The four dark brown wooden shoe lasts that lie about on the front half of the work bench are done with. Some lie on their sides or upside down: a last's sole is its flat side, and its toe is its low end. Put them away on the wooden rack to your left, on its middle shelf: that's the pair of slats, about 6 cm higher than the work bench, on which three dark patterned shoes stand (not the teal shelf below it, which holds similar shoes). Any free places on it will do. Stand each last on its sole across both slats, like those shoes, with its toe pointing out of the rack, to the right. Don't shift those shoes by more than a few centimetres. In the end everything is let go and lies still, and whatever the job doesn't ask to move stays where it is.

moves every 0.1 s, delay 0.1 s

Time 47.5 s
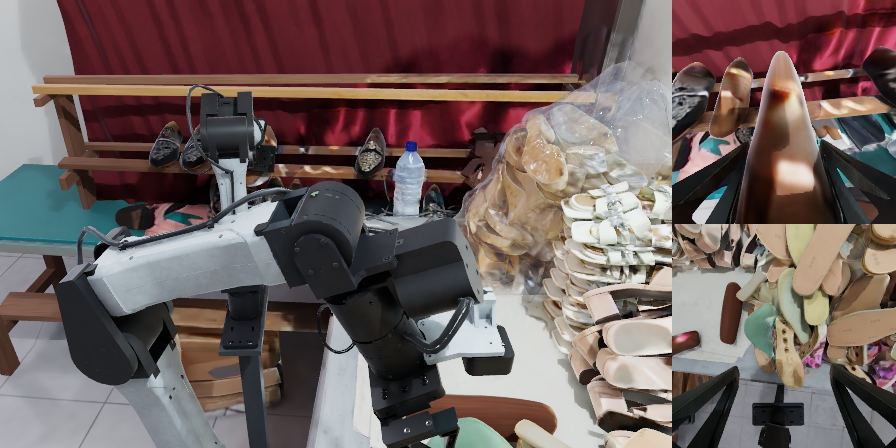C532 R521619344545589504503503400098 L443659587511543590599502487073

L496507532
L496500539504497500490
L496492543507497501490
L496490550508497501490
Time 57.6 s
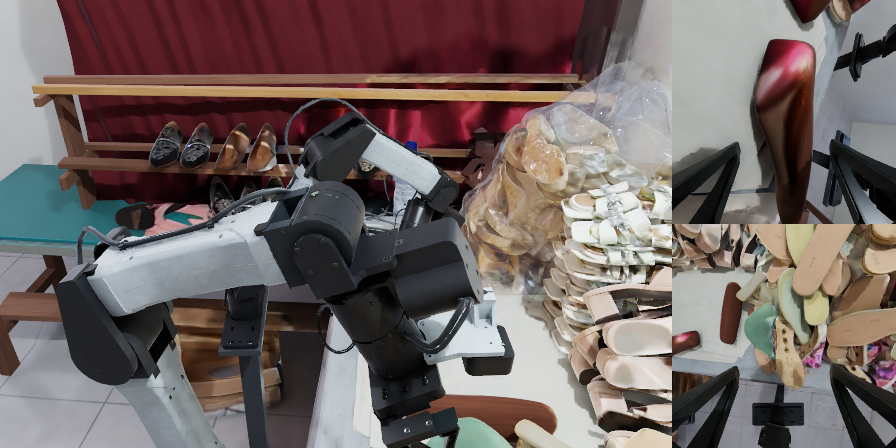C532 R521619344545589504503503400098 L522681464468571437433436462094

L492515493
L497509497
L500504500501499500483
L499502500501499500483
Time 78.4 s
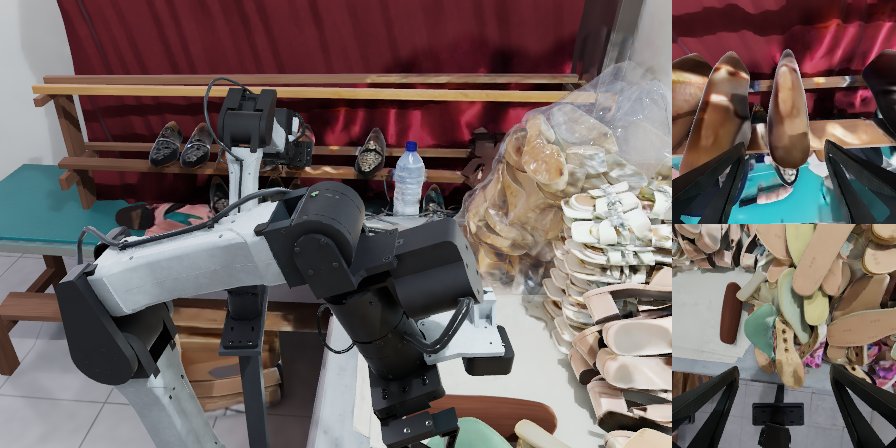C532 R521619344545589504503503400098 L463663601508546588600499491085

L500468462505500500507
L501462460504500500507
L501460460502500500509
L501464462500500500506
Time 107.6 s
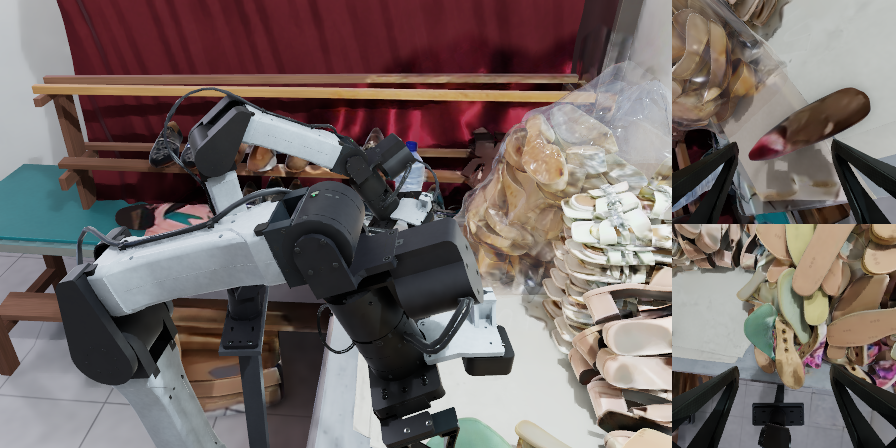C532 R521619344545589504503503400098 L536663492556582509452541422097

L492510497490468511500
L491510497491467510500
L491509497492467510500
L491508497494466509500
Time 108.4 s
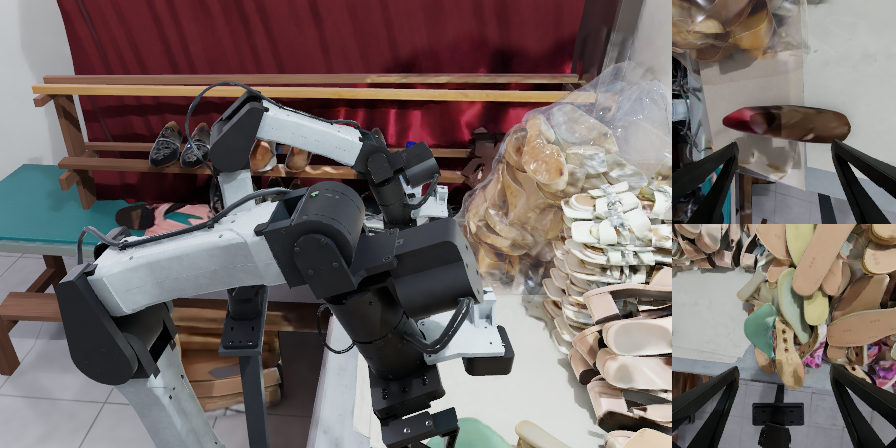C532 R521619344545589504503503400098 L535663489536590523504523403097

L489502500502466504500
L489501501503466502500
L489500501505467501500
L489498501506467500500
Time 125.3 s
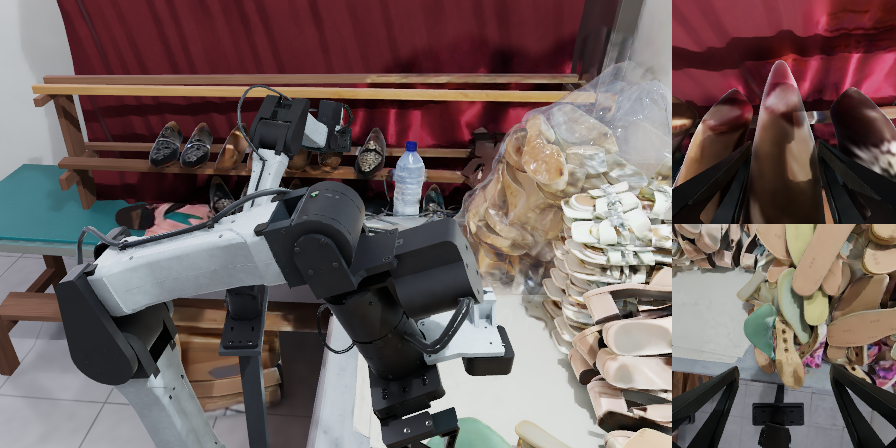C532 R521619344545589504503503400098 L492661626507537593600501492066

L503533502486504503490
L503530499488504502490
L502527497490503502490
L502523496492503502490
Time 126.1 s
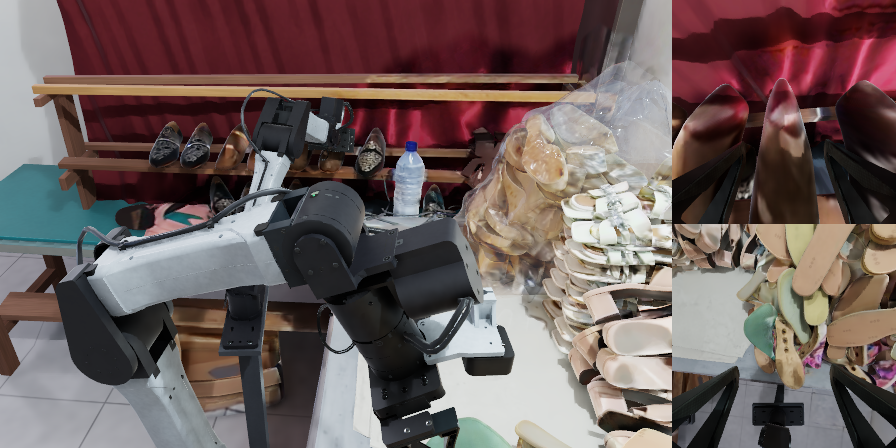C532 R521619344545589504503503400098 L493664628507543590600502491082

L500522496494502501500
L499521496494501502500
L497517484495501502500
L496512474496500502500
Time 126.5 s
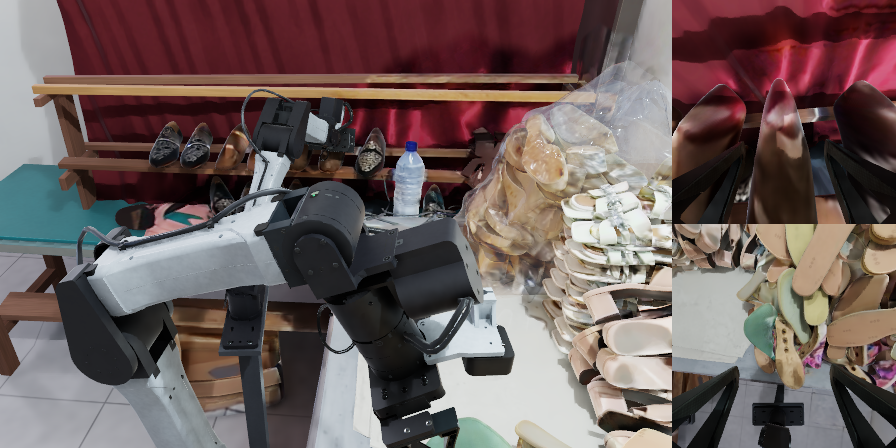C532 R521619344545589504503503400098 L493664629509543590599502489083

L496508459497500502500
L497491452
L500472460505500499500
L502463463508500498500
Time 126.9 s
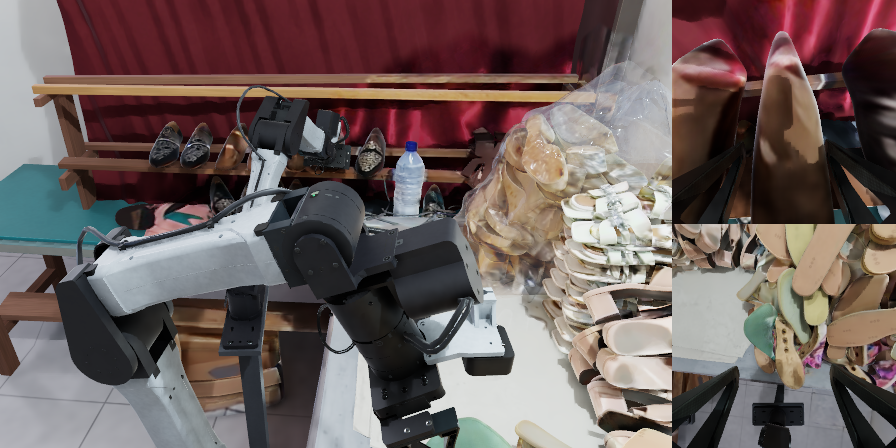C532 R521619344545589504503503400098 L490671616508550586599503489083

L502468460507500499500
L499480455504499500500
L497483453502499500506
L496481453503498500506
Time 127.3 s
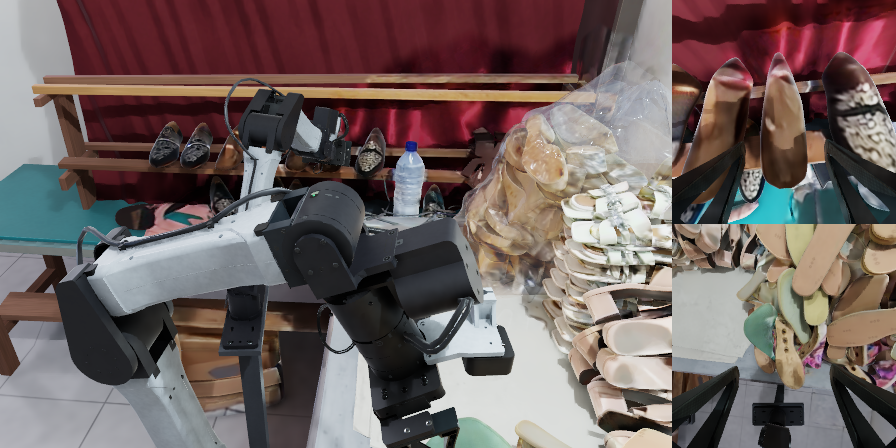C532 R521619344545589504503503400098 L490664606510546588599503487084

L496481456503498500500
L496471455503497500505
L495464454502497499505
L494462455500497500508
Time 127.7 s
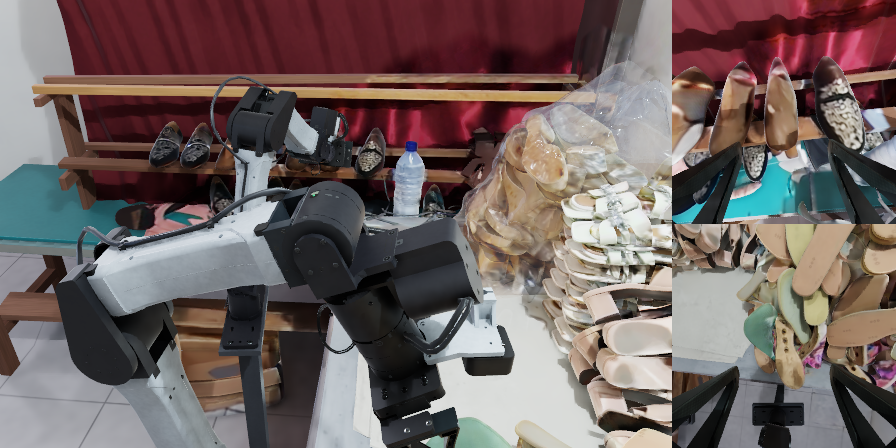C532 R521619344545589504503503400098 L490657594511543590599503486091

L492465457498497500505
L492487468496497502500
L493509476493497503500
L494524483491497504500
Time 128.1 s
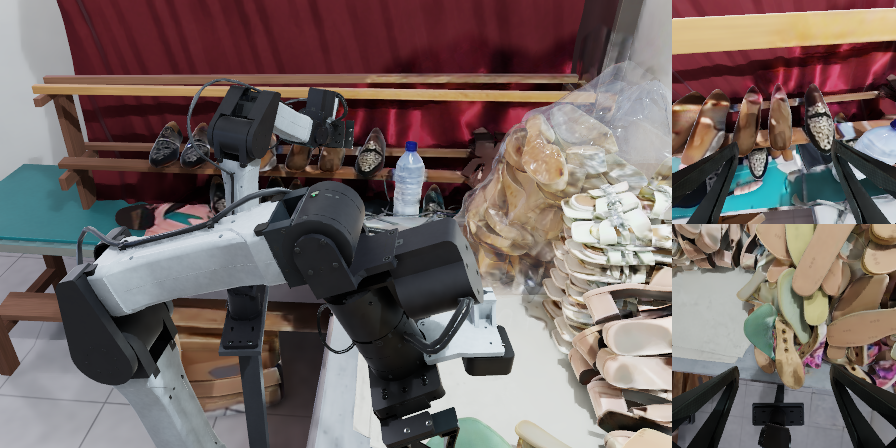C532 R521619344545589504503503400098 L490640586512536593599501487097

L495526485491498504500
L496521487493498503500
L496519487494498503500
L497515489495498502500
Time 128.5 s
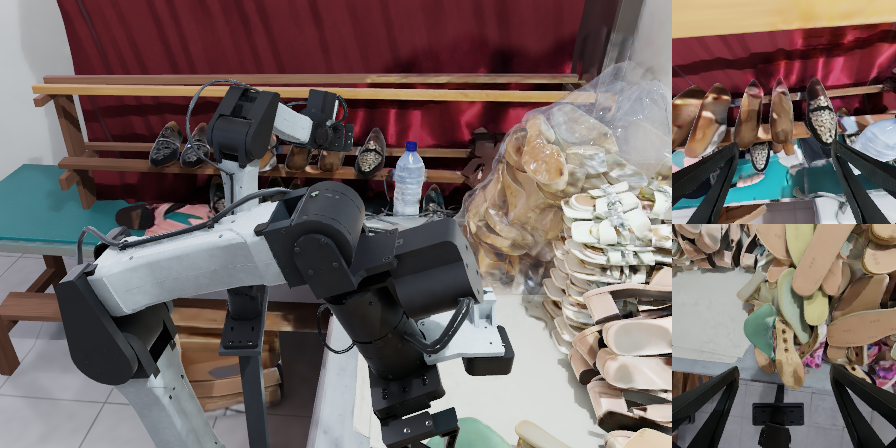C532 R521619344545589504503503400098 L489645584510541591599503488097

L497506493
L498497497
L499494499
L500495500
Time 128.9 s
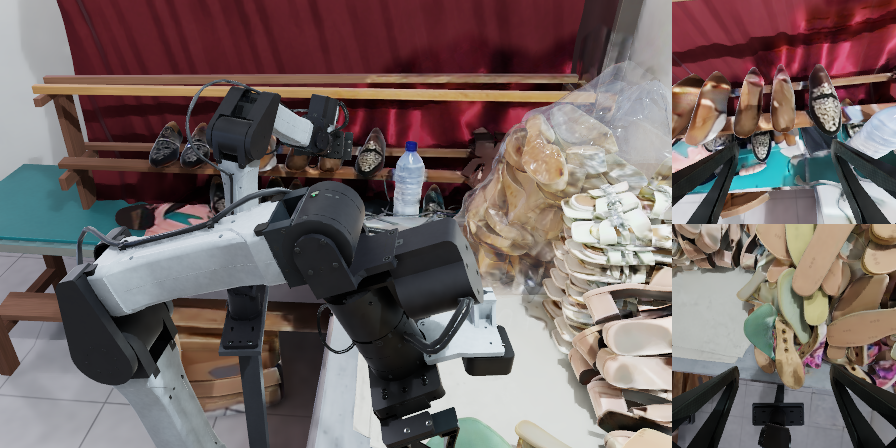C532 R521619344545589504503503400098 L488647582508544590599503489097

L500498500
hold
hold
hold
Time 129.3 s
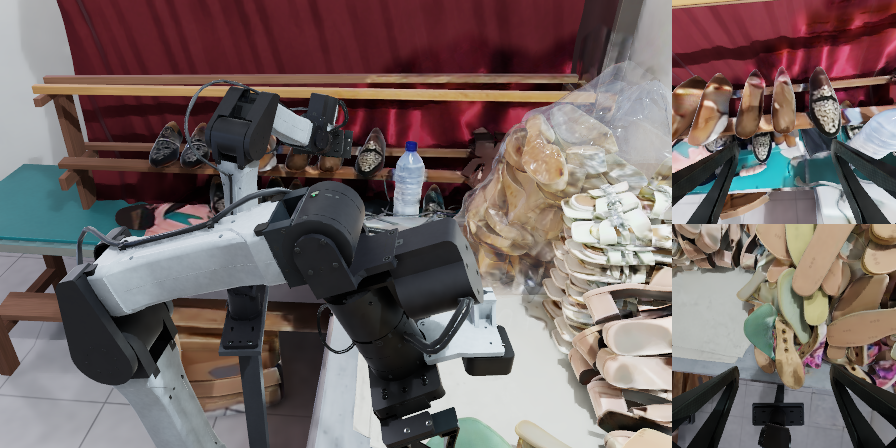C532 R521619344545589504503503400098 L488646582508543590599503490097

hold
hold
hold
hold
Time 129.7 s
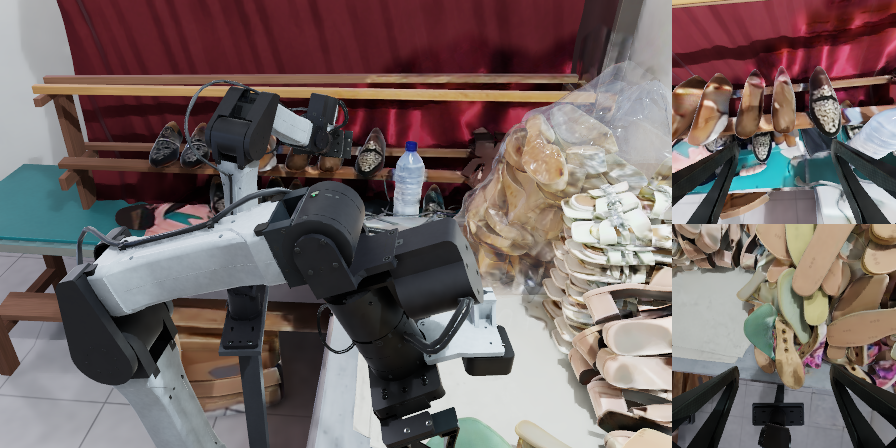C532 R521619344545589504503503400098 L488646582508543590599503490097

hold
hold
hold
hold
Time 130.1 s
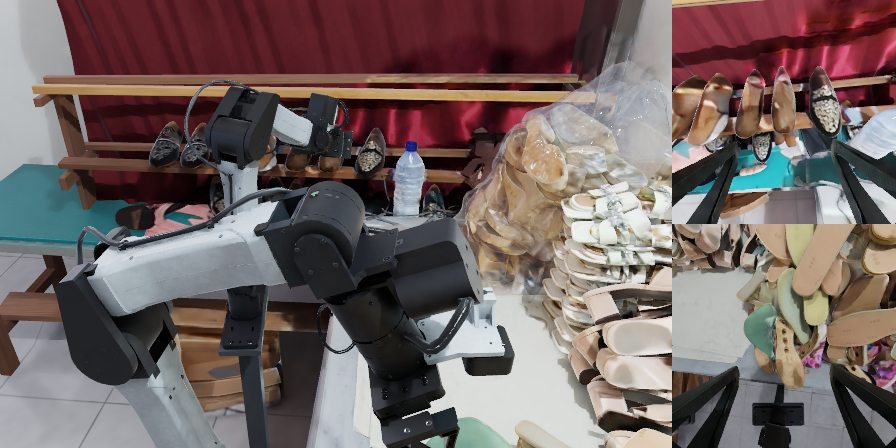C532 R521619344545589504503503400098 L488646582508543590599503490097

hold
hold
hold
hold
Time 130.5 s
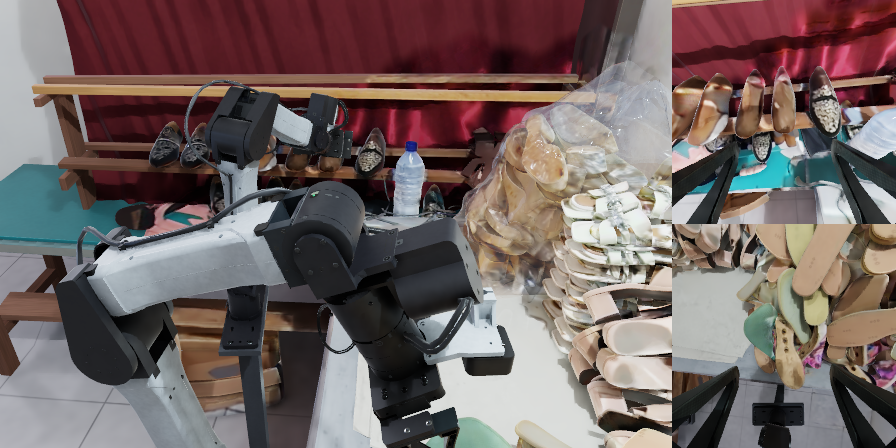C532 R521619344545589504503503400098 L488646582508543590599503490097

done
